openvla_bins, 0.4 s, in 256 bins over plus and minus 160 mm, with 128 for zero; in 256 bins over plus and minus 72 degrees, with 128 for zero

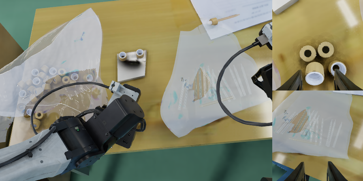R 252 -28 544, -19 -5 98, 88 -45 14, 28. L -30 70 690, 25 -14 96, 92 34 -19, 40. Camera 700, -5 -38 -92

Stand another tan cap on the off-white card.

128 128 128 128 128 128 73 128 128 128 128 128 128 103
